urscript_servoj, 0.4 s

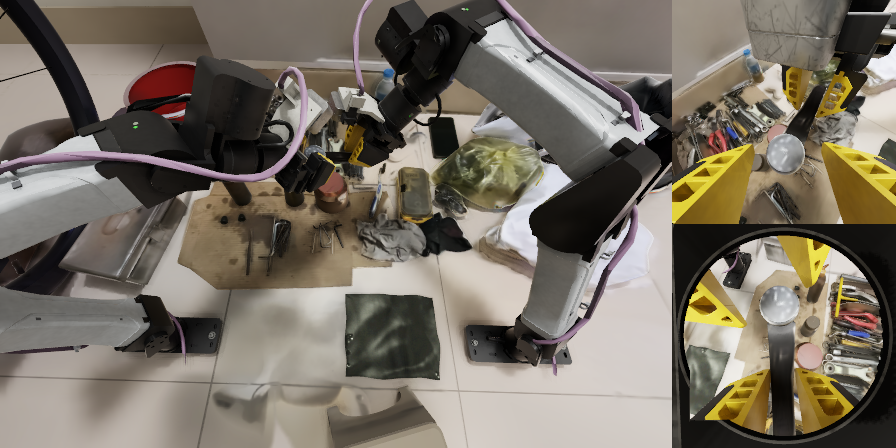R joints 36 120 126 -79 -38 -63, 305 -15 242, -18 64 -75, 97 25 -1, 26. L joints -50 79 72 -30 -6 2, 280 56 272, 60 -54 -59, -72 -69 -9, 66. Camera -33 3 613, 46 2 -89, 3 -100 -1
servoj([0.6279, 2.0972, 2.1973, -1.3741, -0.6679, -1.0951]) # right
rq_move(185) # right
servoj([-0.8700, 1.3860, 1.2638, -0.5180, -0.1062, 0.0358]) # left
rq_move(76) # left

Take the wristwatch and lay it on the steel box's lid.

rq_move(255) # right
servoj([-0.8558, 1.4122, 1.2579, -0.5059, -0.0821, 0.0566]) # left
rq_move(77) # left
